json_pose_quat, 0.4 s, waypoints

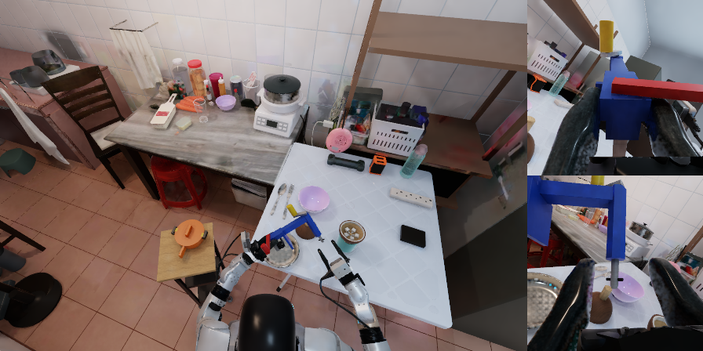R 289 -193 247, 87 48 9, 41 -82 41, 44. L 317 -18 243, 43 -77 46, -84 -16 53, 32. Camera -66 -7 1034, 65 4 -76, 4 -100 -2
{"right": {"position": [0.289, -0.193, 0.247], "rotation": [0.028, -0.604, -0.302, -0.737], "gripper": 0.044}, "left": {"position": [0.317, -0.018, 0.243], "rotation": [0.641, 0.508, -0.110, 0.566], "gripper": 0.032}}

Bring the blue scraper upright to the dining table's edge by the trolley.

{"right": {"position": [0.317, -0.178, 0.240], "rotation": [0.037, -0.585, -0.301, -0.753]}, "left": {"gripper": 0.000}}
